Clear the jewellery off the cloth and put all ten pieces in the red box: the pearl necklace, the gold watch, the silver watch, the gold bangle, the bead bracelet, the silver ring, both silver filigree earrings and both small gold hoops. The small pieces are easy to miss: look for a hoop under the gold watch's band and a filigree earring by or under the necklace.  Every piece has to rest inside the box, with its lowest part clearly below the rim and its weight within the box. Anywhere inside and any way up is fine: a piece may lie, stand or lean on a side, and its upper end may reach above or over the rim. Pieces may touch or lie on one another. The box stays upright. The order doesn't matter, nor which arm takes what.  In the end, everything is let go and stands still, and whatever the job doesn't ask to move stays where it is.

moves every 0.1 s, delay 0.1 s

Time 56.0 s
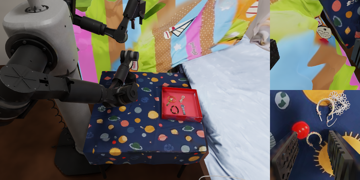C545 R488715472510599508570499428031e472645380 L501630540500600502439502421080e475627498

R500502500
R500503499
R500503499
R500503500
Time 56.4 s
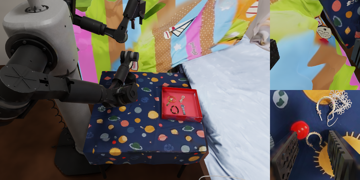C545 R487716472510599508569499428031e472645380 L501630540500600502439502421080e475627498

R500503500
R500502500
R500502500
R500503499
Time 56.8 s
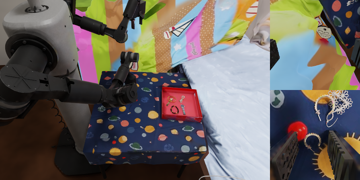C545 R488717472510599508569499428031e472646380 L501630540500600502439502421080e475627498

R500503499
R500503500
R500500500
R500500500
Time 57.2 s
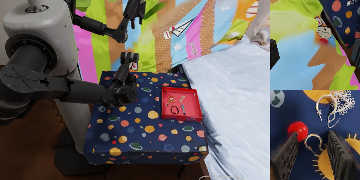C545 R488718472510599508570499428031e472646380 L501630540500600502439502421080e475627498

R498501500
R499499499
R500498499
hold
hold
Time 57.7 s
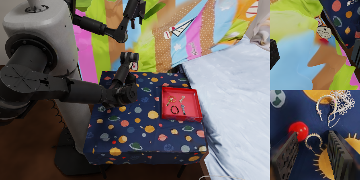C545 R488718472510599508570499428031e472646380 L501630540500600502439502421080e475627498

R500501499
R500502499
R501501500500500500469
R500500500500500500469
R500500500500500500485
